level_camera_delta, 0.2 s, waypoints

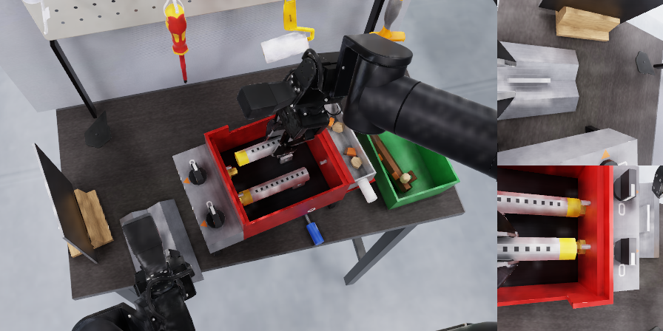R 51 823 391, -35 93 -14, -39 0 92, 24. L -150 872 188, -22 82 53, 92 0 38, 25. Camera 953, 0 92 39, 100 0 0

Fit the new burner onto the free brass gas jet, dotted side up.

R500516498499500499476 L500501499500500500499
